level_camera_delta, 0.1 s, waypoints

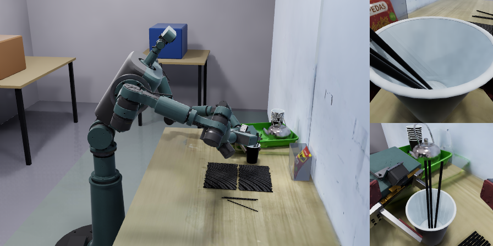R 307 734 1833, 61 26 75, 78 1 -63, 86. L 326 815 1866, 34 34 -87, -93 1 -36, 67. Base. Camera 881, 0 34 94, 100 0 0

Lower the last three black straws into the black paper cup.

R526504476496511503500 L500499500500500500499 B500500500
